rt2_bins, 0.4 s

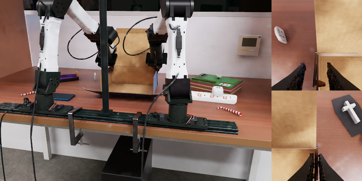R 438 -126 100, 64 0 -77, 2 -100 2, 5. L 426 131 91, 62 4 -78, 0 -100 -4, 33. Camera -749 -257 367, 93 19 -31, 20 -98 1

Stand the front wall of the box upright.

0 128 128 128 128 128 128 252 97 124 160 137 122 91 155
